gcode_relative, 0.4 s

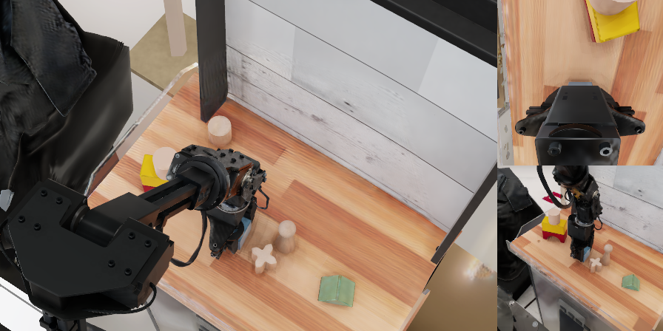R 272 16 19, 0 -1 -100, 99 11 -1, 35. Camera 13 -169 869, 36 23 -90, 54 -84 0

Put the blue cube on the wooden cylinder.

G91 G1 X4.2 Y0.0 Z15.0 A0.2 B-1.0 C0.0 S22.6
